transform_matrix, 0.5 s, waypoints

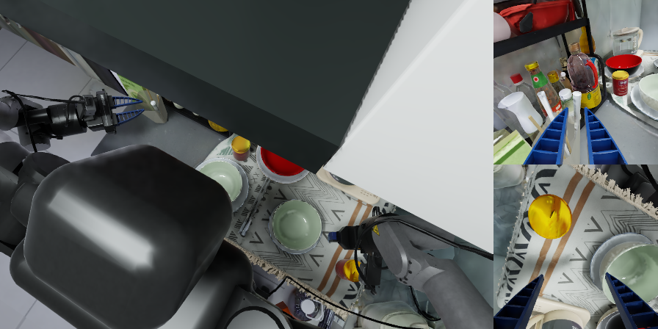R 262 -352 131, -6 5 -100, -46 89 7, 85. L 290 342 202, 72 -68 -15, -70 -69 -20, 21. Camera 89 -132 963, 26 15 -96, 50 -87 0
right matrix: -0.887 -0.458 -0.058 0.262 -0.460 0.886 0.049 -0.352 0.029 0.070 -0.997 0.131; gripper: 0.085
left matrix: -0.032 -0.697 0.716 0.290 -0.249 -0.688 -0.681 0.342 0.968 -0.200 -0.152 0.202; gripper: 0.021

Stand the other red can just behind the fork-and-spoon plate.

right matrix: -0.938 -0.346 -0.002 0.203 -0.346 0.938 -0.004 -0.416 0.003 -0.003 -1.000 0.125; gripper: 0.086
left matrix: -0.033 -0.698 0.715 0.290 -0.250 -0.687 -0.682 0.342 0.968 -0.201 -0.152 0.202; gripper: 0.022
